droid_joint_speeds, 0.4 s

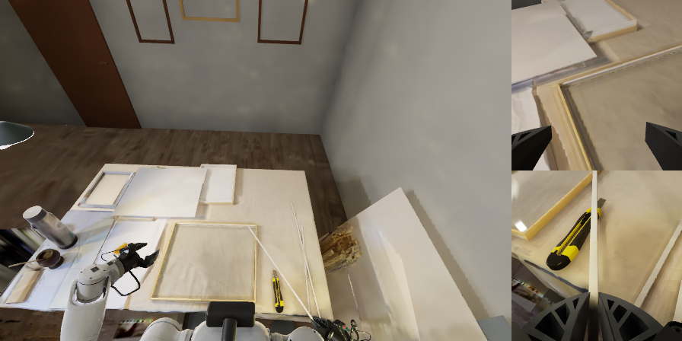R joints 0 75 -28 -130 46 7 66, 120 -319 78, 60 58 -55, 53 -81 -27, 7. L joints 137 -40 -155 -121 -45 49 -46, 361 406 192, 75 -32 -57, -40 -92 -1, 80. Camera -60 -45 1136, 71 -1 -71, 2 -100 3

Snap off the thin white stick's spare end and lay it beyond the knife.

[0.00, 0.01, 0.02, -0.01, -0.01, -0.01, -0.01, 1.00, 0.00, 0.00, 0.00, 0.00, 0.00, 0.00, 0.00, 0.00]
